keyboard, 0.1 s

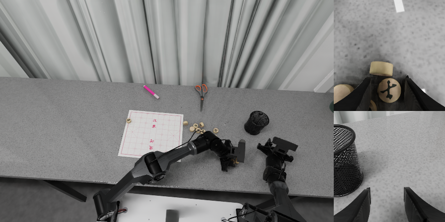R 501 826 387, 39 43 81, 90 0 -44, 38. L 313 884 323, 59 80 -8, -26 10 -96, 36. Camera 905, 0 82 57, 100 0 0

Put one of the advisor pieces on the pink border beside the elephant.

R> x1 L> r2 w1 x1
